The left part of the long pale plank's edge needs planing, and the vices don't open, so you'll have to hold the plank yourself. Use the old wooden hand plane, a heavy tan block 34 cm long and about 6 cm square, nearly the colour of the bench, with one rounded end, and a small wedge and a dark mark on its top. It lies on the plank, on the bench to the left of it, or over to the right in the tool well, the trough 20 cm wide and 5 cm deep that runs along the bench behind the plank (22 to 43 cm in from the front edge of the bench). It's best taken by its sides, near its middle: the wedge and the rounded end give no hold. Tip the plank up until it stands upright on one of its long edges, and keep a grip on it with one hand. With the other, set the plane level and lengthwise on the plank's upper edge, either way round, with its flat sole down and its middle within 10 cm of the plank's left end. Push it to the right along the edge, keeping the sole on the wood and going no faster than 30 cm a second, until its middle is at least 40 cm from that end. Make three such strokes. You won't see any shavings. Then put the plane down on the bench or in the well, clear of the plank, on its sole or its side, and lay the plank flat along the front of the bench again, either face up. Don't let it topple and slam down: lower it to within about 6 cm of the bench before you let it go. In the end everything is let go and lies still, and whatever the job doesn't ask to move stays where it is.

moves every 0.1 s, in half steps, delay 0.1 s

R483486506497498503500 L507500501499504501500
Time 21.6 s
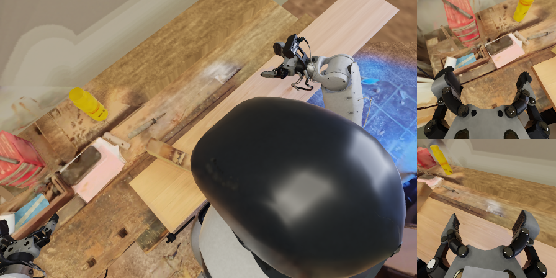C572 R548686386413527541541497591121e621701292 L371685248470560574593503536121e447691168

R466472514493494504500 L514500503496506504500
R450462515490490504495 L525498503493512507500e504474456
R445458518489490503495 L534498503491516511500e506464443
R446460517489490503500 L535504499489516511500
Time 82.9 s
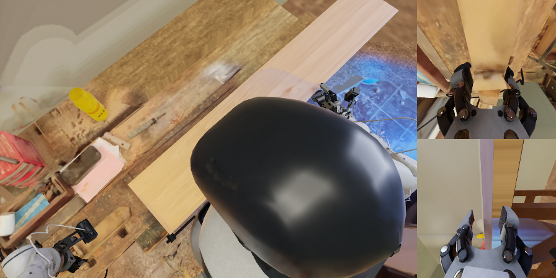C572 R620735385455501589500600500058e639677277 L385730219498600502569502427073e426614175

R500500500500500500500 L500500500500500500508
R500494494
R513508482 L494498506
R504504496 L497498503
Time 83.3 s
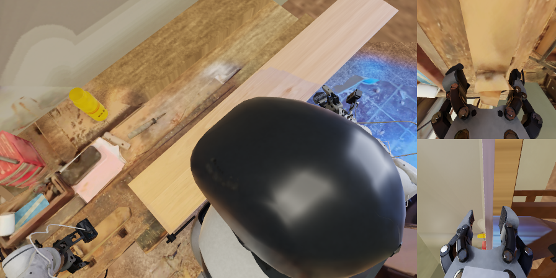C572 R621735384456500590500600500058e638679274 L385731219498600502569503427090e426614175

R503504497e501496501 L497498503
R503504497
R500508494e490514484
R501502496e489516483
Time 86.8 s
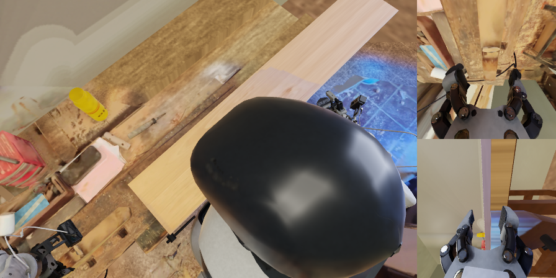C572 R624736378456501590501600499058e632685264 L385707219498600502569503428090e438591187

Le506490514
hold
hold
hold
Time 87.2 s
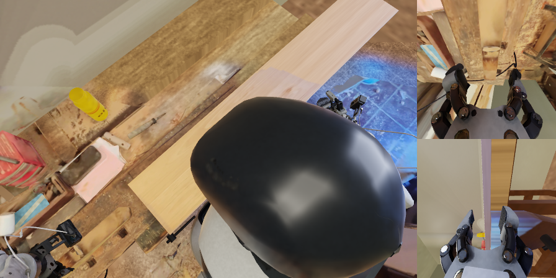C572 R625736378457501590501600499058e631686264 L385707219498600503569504428090e438590189

hold
hold
hold
hold
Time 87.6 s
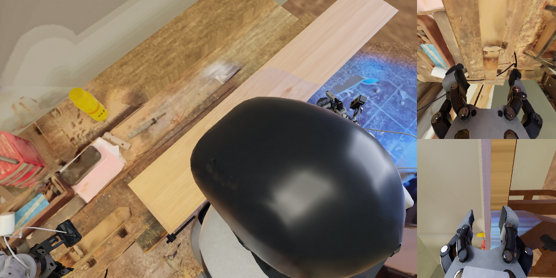C572 R624736378456501590501600499058e631686264 L385707219497600503569504428090e438590189

hold
hold
hold
hold
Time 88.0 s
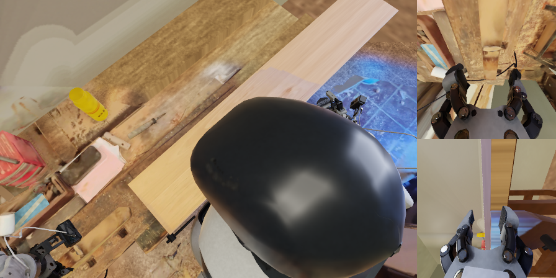C572 R624736378456501590501600499058e631686264 L385707219497600503569504428090e438590189

hold
hold
hold
hold
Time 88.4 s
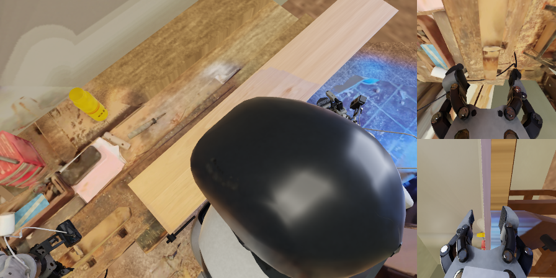C572 R624736378456501590501600499058e631686264 L385707219497600503569504428090e438590189

hold
hold
hold
hold
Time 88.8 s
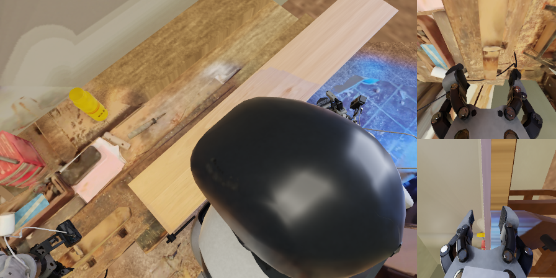C572 R624736378456501590501600499058e631686264 L385707219497600503569504428090e438590189

done
